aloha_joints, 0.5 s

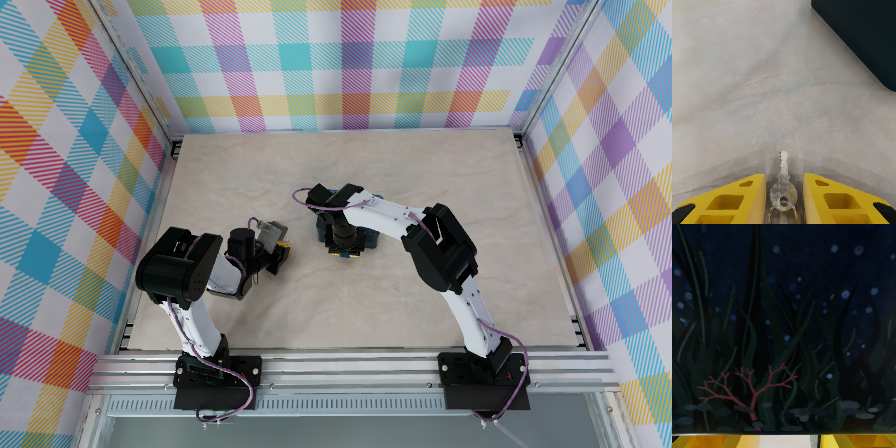R joints 48 128 100 -62 2 54, 297 5 39, 3 -1 -100, -13 -99 1, 24. L joints -12 104 19 49 17 12, 336 181 12, 69 -46 -56, -54 -84 1, 19. Camera -165 9 966, 51 2 -86, -1 -100 -3
[-0.204, 1.821, 0.339, 0.859, 0.299, 0.201, 0.20, 0.837, 2.236, 1.748, -1.074, 0.031, 0.947, 0.26]

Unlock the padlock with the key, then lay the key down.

[-0.199, 1.741, 0.344, 0.764, 0.308, 0.206, 0.35, 0.932, 2.251, 1.727, -1.071, 0.303, 0.815, 0.08]
